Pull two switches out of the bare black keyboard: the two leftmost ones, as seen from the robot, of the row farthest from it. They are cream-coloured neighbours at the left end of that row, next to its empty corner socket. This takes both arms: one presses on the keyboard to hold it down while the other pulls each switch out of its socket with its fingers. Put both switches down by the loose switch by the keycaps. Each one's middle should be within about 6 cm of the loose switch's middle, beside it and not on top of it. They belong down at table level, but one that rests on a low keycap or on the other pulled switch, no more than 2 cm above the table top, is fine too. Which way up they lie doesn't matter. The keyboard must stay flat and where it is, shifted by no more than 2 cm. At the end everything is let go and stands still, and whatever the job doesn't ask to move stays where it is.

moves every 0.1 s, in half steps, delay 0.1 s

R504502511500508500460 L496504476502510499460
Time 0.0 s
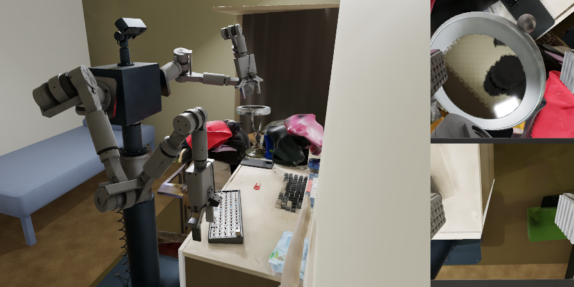C520 R491632432503600497465498406082e441603440 L545577635523597494414517452083e543560668

R507504519500516500460 L491512452504518501460
R512504532500520500460 L486518426505526502460e502492471
R514504538502524499460 L482522411507532502470e502486470
R515506541502526499469 L486522414509532501490
R515506541501528502483 L484522410509534501500
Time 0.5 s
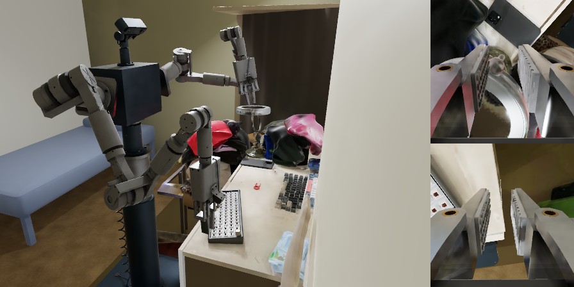C520 R494633440502600497448499414008e445604448 L542580617521598494405518473023e544558659

R515504541503526501500 L483526408507534502500e495498444
R517504541502526499500 L482530411507532502500e492498450
R515506541500526500500 L484536416509532501500
R516506543502526499500 L483540413509534501500
R515506541502526499500e509500535 L485546418509532501500
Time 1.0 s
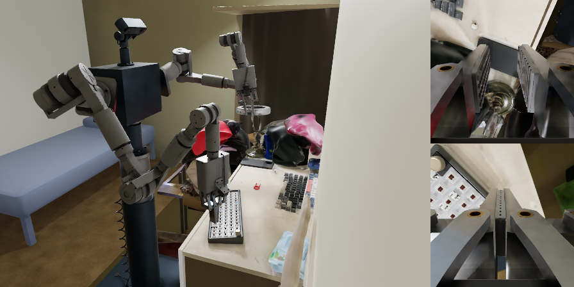C520 R498633452501600497428499431000e449605460 L538588592517598493402518507023e541559643

R515508541501526502500e508498533 L484552421507532502500
R514506539501526502500 L484556423507532502500
R515506541502526499500 L486560426509534501500
R515506541502528499500 L485564429509534501500
R513506542502526499500 L485564429507532502500
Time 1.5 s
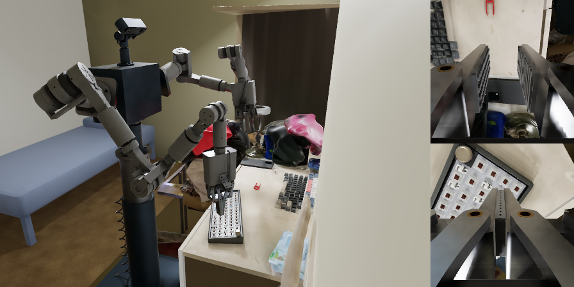C520 R503635464501600498412500453000e452604472 L534601570514599494409515539023e536563630

R515506541502526499500e504496524 L487562428507532502500
R515508541501526502500e506494517 L487562428509532501500
R514508538501526502500 L487562428509532501500
R514508539502526499500 L487562428507532502500
R515514541502526499500 L487564428507532502500
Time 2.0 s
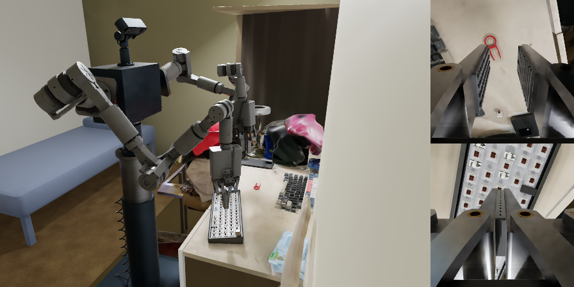C520 R508636476501600499403500477000e454602481 L530617549511599496426511567023e529564617

R513518540501528502500e501498515 L485564431509534501500
R512522538501526502500e499500503 L486568433509534501500
R513526529501524502500 L485570435509532501500
R508532529503516501500 L486576445504518501500e454496449
R508536527500508500500 L487584452e452504456
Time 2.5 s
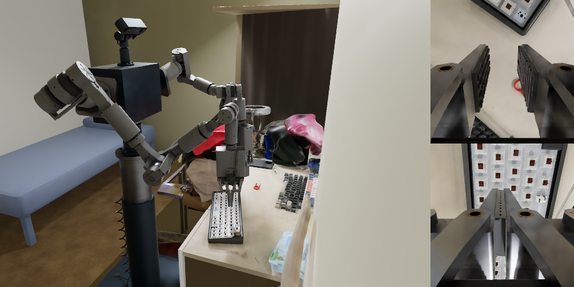C520 R512641487501600500400501502000e454602488 L526635529508600499450505586023e517564602

R504532518e492510477 L495566474
R500526511e496510459 L493546488
R499516492 L497524497
R497506492 L499508503
R499502496 L501504502
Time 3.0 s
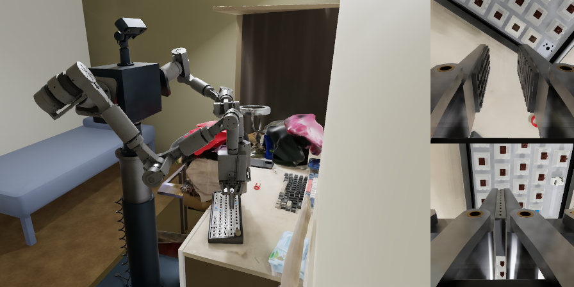C520 R513647492501600500400501504000e452603487 L525647522508600499451505587023e509566596

R498502494 L501504502
R498504494 L501504502
R500504494 L501504504
R499502496 L501504502
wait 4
L501500502
L501502504500502500500
R500502500e502498471 L503502503
Re503498463 L503502503
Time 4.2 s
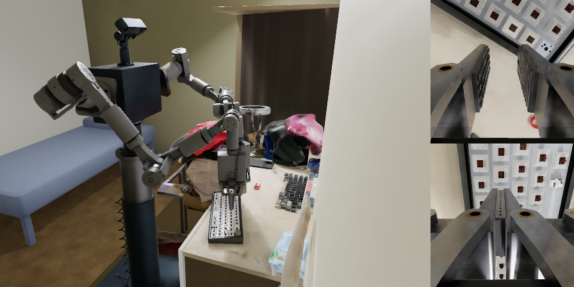C520 R513647492500600500400500505000e452604486 L524648523508600499451505587023e509566596

R501502496 L503502503e509484501
L503502503e511480500
R499502503 L510500505
R498504501e503496463 L506500504
Re504496458 L503500503
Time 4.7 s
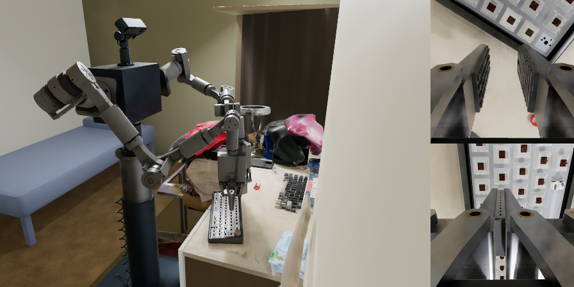C520 R513648492500600500400500504000e452604482 L526648524509600500452504588023e511564597

R500502494 L503502503
L503502503
R500504500 Le506482500
R498506501e502498476 L500502500e506480498
R498506501e502496471 L505500502
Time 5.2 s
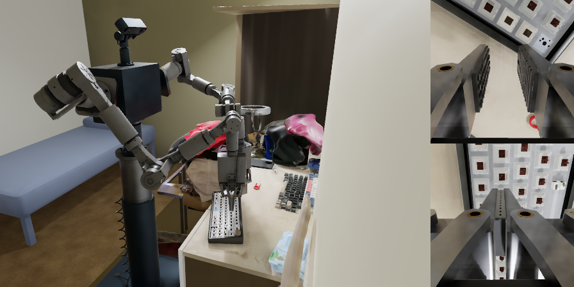C520 R513649492500600500400500505000e453603478 L526649525508600499452504588023e512563597

R501506496
R499504498
R500504500 L500502500
R500506500 L502504499
R498506501e501496478 L500506500e501484497
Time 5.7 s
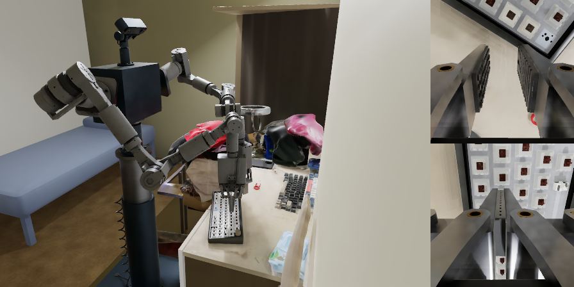C520 R513649492501600499400501504000e453603475 L526649525509600500452505588023e513562597

R498504501e501494474 L501506502e503484497
R499504496 L505504502
R499504498 L502504499
R497504499
R498504501 L500504500
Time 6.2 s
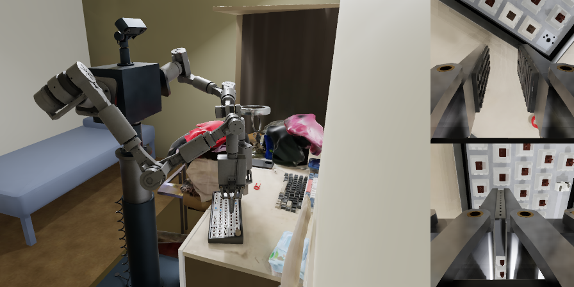C520 R513650492501600499400501504000e453603472 L526650525509600499452505588023e513560597

R500506500 L500506500
Re501494480 L500504500e501486496
Re503494478 L501504502e501484496
R498500494 L507502502
R497500499 L502504499
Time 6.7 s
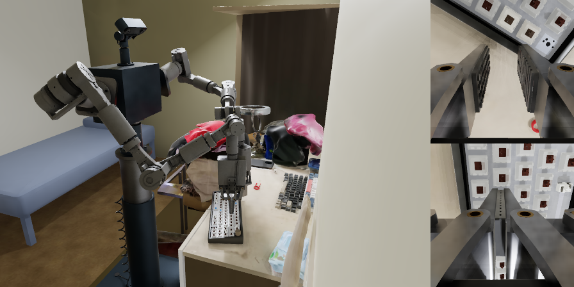C520 R513651492501600500400501504000e453602470 L526651525508600500452504588023e513559597

hold
L500504500
L500504500
L500500500
hold
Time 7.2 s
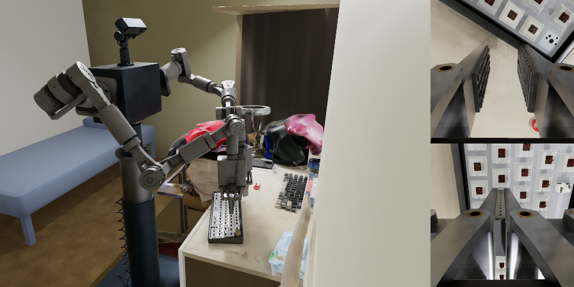C520 R513651492500600500400500505000e453602469 L527651525508600499452505587023e513559597

L500500500
hold
hold
R500502500
hold
hold
R502502499
R500504500
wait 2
R500502500
hold
R502504499 L492498503
L486498503
L486500509
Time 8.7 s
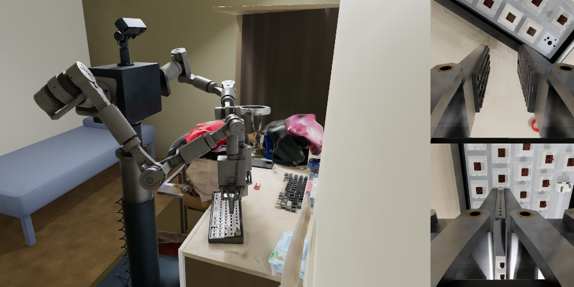C520 R513651492501600500400501505000e453602469 L526651525509600500452505588023e514559597

L488500515
L492502518
L491502516
L491500510e508486504
L492500503e503484497
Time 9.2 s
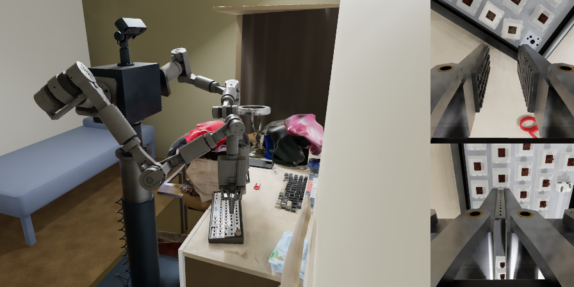C520 R513651492501600500400501505000e453602469 L525652528510600499451506587023e518559601

L493500498
L490500495
L492500496
L495500498
hold
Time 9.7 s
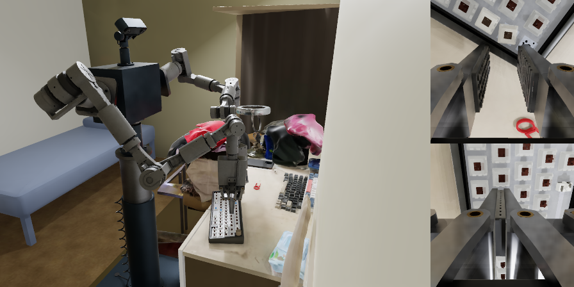C520 R513651492501600500400501505000e453602469 L523652528510600500451505587023e517557600

hold
R500502500 L494502500
L485502501
L489500500500502500485
R500504500 L497500499500502500485
L498500501500500500491
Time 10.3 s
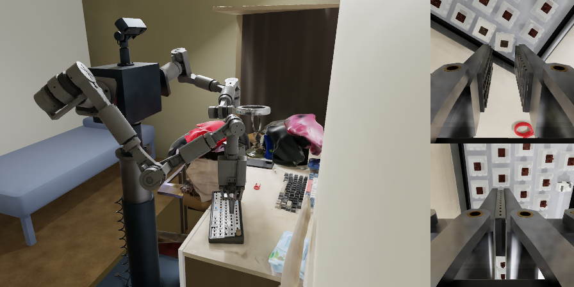C520 R513651492501600500400501505000e453602469 L521652528510600500451505587016e517557600

L498500501500500500495
L500500500500500500495
L500500500500500500495
L498496501
L500492500
L500486500
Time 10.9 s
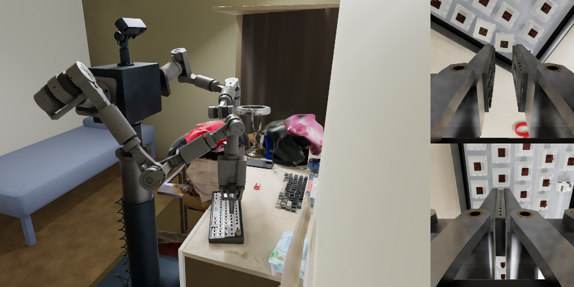C520 R513651492501600500400501505000e453602469 L521652528510600499452505587013e518556600

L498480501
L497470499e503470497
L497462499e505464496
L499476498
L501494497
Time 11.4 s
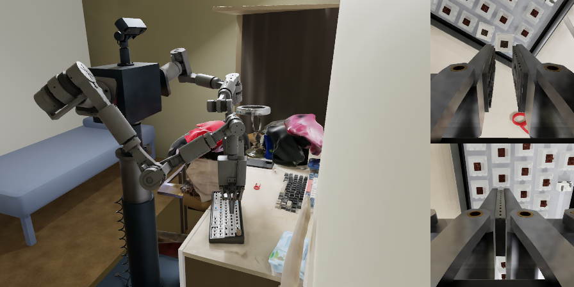C520 R513651492501600500400501505000e453602469 L519645528509600499453505588011e519552600

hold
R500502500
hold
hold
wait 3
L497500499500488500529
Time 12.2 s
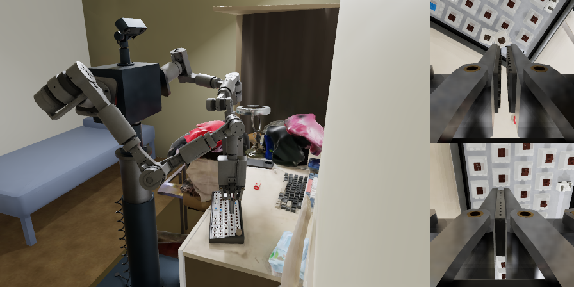C520 R513651492501600500400501505000e453602469 L518644527509600499453505588004e518551600

L494500496498476501529
L493502494498470501522
L493506494498466501505
L493510494498470501500
L494514496498474501500
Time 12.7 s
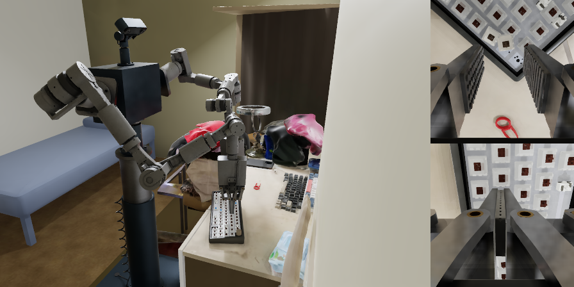C520 R513651492501600500400501505000e453602469 L518645526509600500431506573032e517552598

L497516499498486501500
L500516500
L500510500
hold
Le499490498
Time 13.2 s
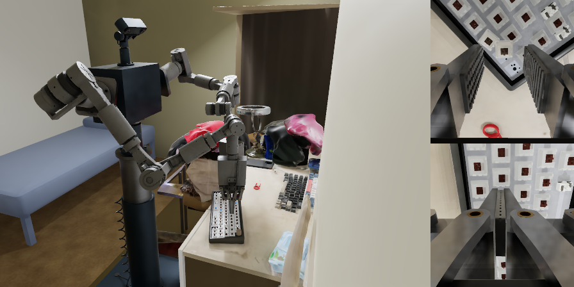C520 R513651492501600500400501505000e453602469 L517648526508600500425506566032e516554598

Le499490498
hold
hold
hold
hold
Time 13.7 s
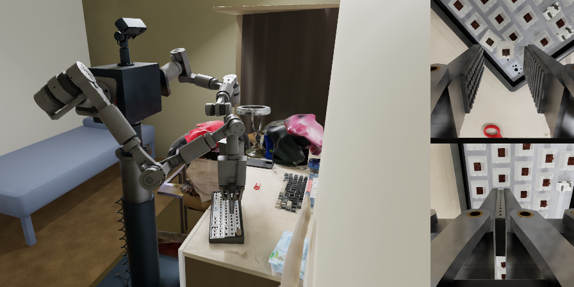C520 R513651492501600500400501505000e453602469 L517649526509600500425507566032e516553597

L497504499
L492510496
L495512498
L499510498
L500506500500500500475
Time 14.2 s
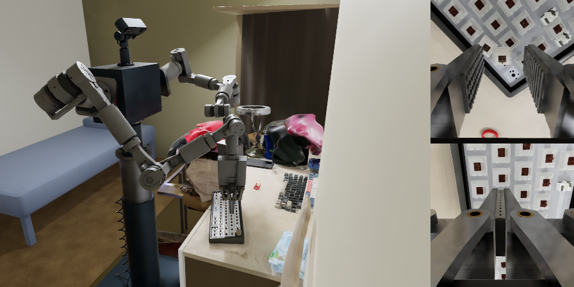C520 R513651492501600500400501505000e453602469 L516650526508600500425506566032e515553597

L498502501500500500475
L500500500500500500484
L500500500500500500495
L500500500500500500495
L500500500500500500495
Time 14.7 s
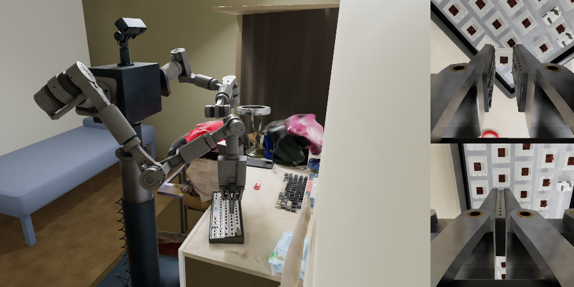C520 R513651492501600500400501505000e453602469 L517651526508600500425506566013e515553597

L500494500500500500504
L500488500500500500490
L497476499
L496466499500500500504
L500478500e504474499
L502494499e501484497
L504498501501500497490
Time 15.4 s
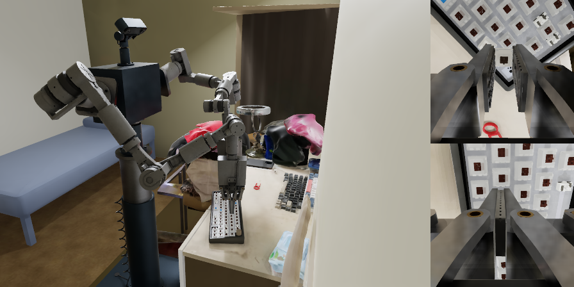C520 R513651492501600500400501505000e453602469 L515645525508600500425506566013e516550597

hold
L500500500500500500504
hold
hold
L516500520500504500500
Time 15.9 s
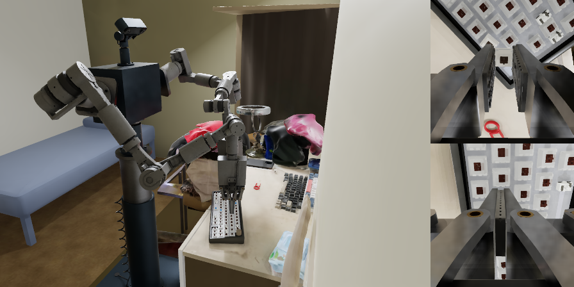C520 R513651492501600500400501505000e453602469 L516645526509600500425507566013e517549598

L532500541500508500500
L551500564500510500500
L560500578502512499500
L567498584502512499500
L566498582500512500500
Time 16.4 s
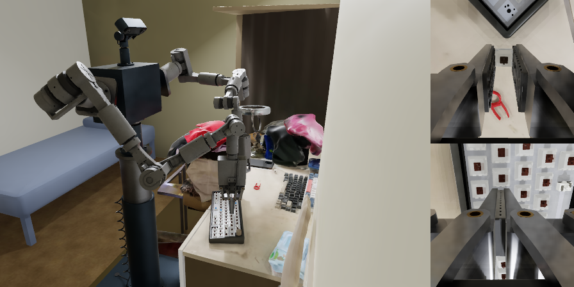C520 R513651492501600500400501505000e453602469 L527645540509600499432507573013e528548611

L566500582503512501500
L566500582503514501500
L564498581500512500500e536510587
L564498583500510500500e530512589
L562500582500512500500
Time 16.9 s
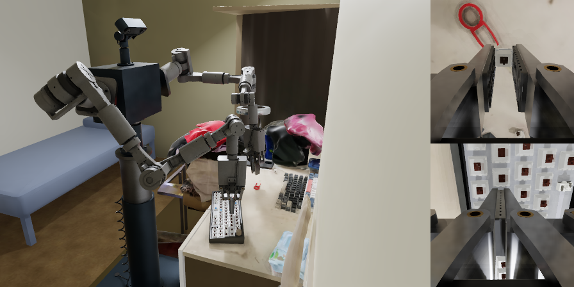C520 R513651492501600500400501505000e453602469 L545645562509600500442505581013e539548633

L564500583502512499500
L562512582502510499500
L561524580500506500500
L540538558
L521548533
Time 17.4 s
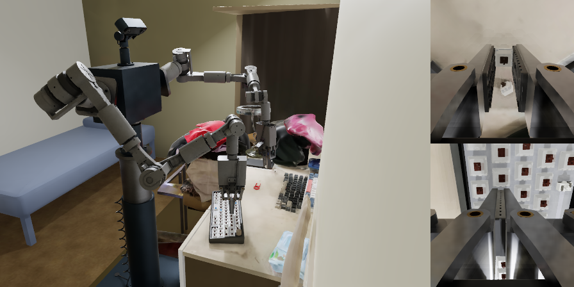C520 R513651492501600500400501505000e453602469 L561648583509600499450505587013e544549653

L505540515e496532506
L499528504e496526499
L497518499
L500510500
L500506500
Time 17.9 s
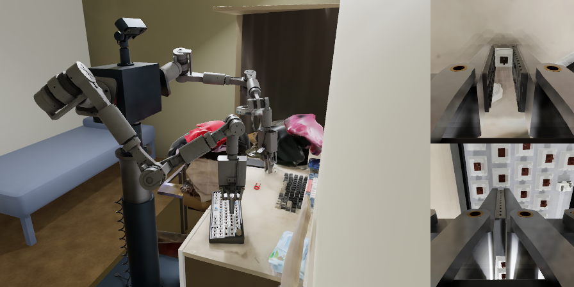C520 R513651492501600500400501505000e453602469 L563656586509600500450505586013e543554656

hold
hold
hold
L500500500500500500514
L500500500500500500510
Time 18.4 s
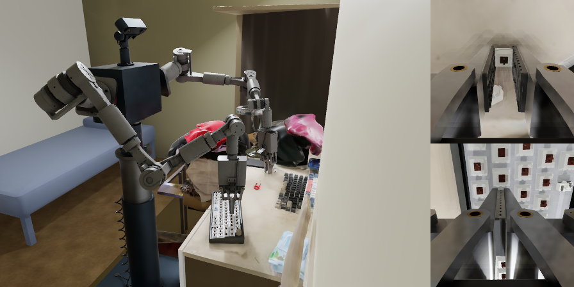C520 R513651492501600500400501505000e453602469 L563657586509600500450505586014e543555655

L500500500500500500508
hold
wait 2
L499478498
L499454496
L484438468
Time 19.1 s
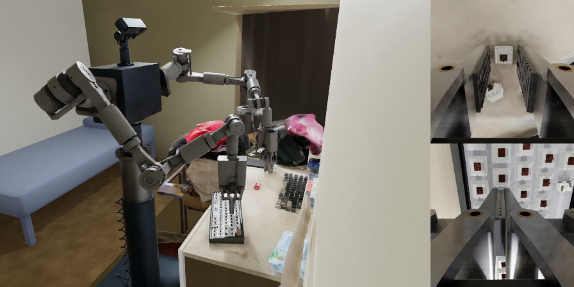C520 R513651492501600500400501505000e453602469 L562654586509600500450504587022e543554654

L469432443
L459454421
L452478409
L449486408
L447488408
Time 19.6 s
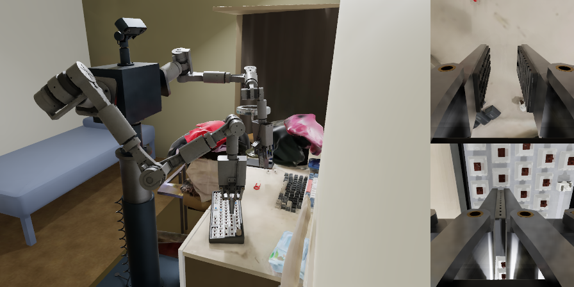C520 R513651492501600500400501505000e453602469 L552642568509600499450505587022e541548640

L447488408e467510410
L447490408e461512410
L443490408
L446488409
L447494407
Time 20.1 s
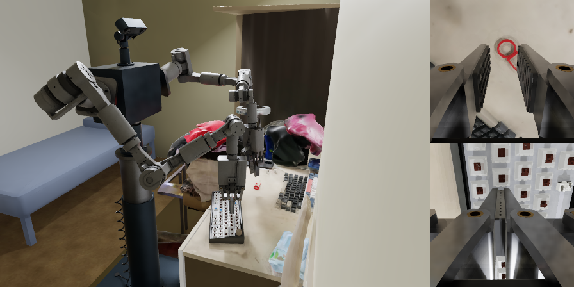C520 R513651492501600500400501505000e453602469 L539639544509600500450505587022e531549616

L447498408
L453526417
L457554424
L473552455
L487542477
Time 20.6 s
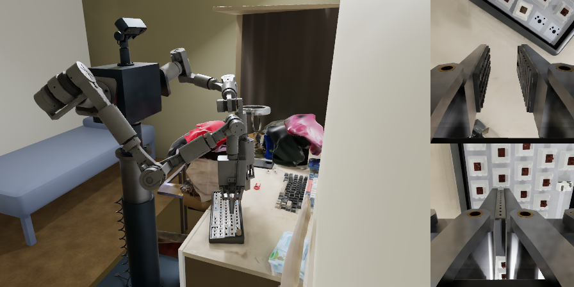C520 R513651492501600500400501505000e453602469 L526645522509600499450505587022e513553595

L490522491
L497506499
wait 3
L498502501
L498504501
L500504500
hold
